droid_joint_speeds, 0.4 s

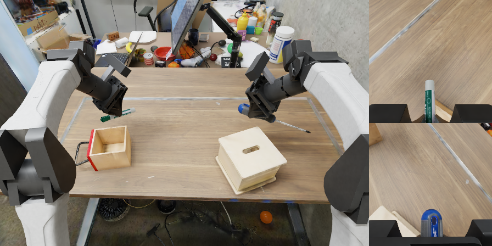R joints 0 123 122 -61 -33 -53, 497 -188 171, 40 55 -74, 86 -50 9, 30. L joints 6 131 134 -68 26 47, 512 252 154, 42 -40 -81, -73 -68 -4, 14. Camera 15 16 631, 69 2 -73, 2 -100 -1

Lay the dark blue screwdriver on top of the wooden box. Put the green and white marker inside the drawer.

[0.11, -0.51, -0.81, 0.44, 0.23, 0.55, 1.00, 0.03, -0.17, -0.08, -0.28, -0.27, -0.14, 1.00]
